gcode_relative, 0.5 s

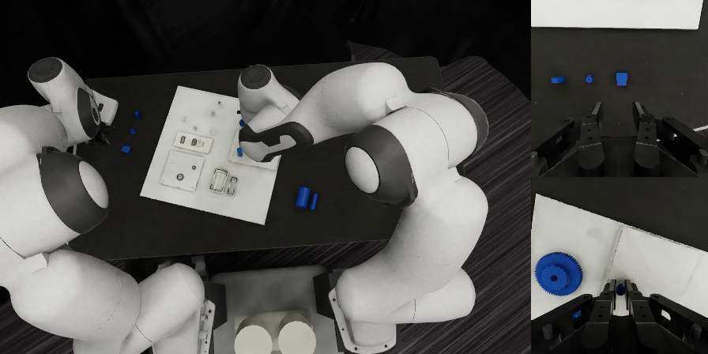R 476 -3 40, -1 1 -100, -100 1 1, 11. L 500 432 105, 2 3 -100, -95 30 -1, 38. Camera 20 7 1091, 30 -2 -95, -9 -100 -1

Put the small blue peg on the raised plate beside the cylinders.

T1 G91 G1 X-0.5 Y-1.5 Z22.2 A0.2 B0.0 C-0.1 S0.1
T2 G91 G1 X0.2 Y0.2 Z-0.4 A0.0 B0.3 C0.2 S38.1
